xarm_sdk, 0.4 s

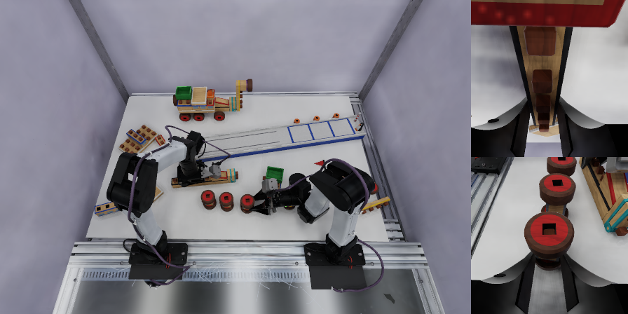R 172 -24 38, -1 98 -18, 100 2 2, 32. L 275 240 20, -1 1 -100, -99 -12 1, 31. Camera -173 15 960, 51 2 -86, 1 -100 -2
right.set_servo_cartesian([172.0, -24.3, 37.8, 173.6, -79.6, 97.2])
right.set_gripper_position(324)
left.set_servo_cartesian([275.0, 240.0, 19.9, 179.7, 0.4, -83.3])
left.set_gripper_position(319)

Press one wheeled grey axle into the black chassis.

right.set_gripper_position(0)
left.set_servo_cartesian([257.8, 231.5, 58.9, 174.3, -3.3, -83.1])
left.set_gripper_position(0)
